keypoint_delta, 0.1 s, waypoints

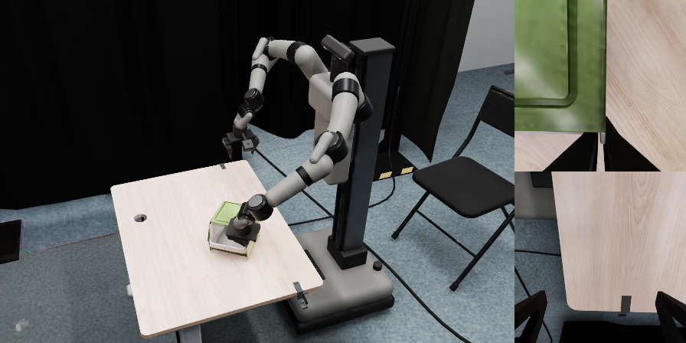R -65 1115 1759, 2 100 1, -94 2 -35, 89. L -38 1161 1268, 9 96 27, 95 0 -31, 4. Camera 1246, 0 56 83, 100 0 0

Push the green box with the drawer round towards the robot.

R502501501495500498504500501 L513488522485502503492502494
